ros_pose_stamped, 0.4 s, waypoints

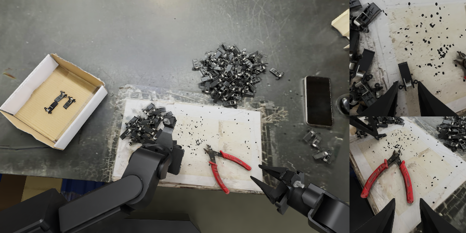R 421 -384 50, 51 62 -60, 77 -64 0, 36. L 479 -147 25, 29 -27 -92, -28 -94 19, 29. Camera 408 -160 600, 29 1 -96, 3 -100 -1
right_pose: {position: {x: 0.4212, y: -0.3839, z: 0.0495}, orientation: {x: -0.808, y: -0.380, z: -0.407, w: 0.191}}
right_gripper: {position: 0.0364}
left_pose: {position: {x: 0.4794, y: -0.1468, z: 0.0255}, orientation: {x: 0.971, y: -0.124, z: 0.166, w: 0.117}}
left_gripper: {position: 0.0289}

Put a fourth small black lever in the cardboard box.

right_pose: {position: {x: 0.4212, y: -0.3840, z: 0.0494}, orientation: {x: -0.808, y: -0.381, z: -0.407, w: 0.193}}
right_gripper: {position: 0.0358}
left_pose: {position: {x: 0.4792, y: -0.1478, z: 0.0146}, orientation: {x: 0.972, y: -0.120, z: 0.162, w: 0.122}}
left_gripper: {position: 0.0301}
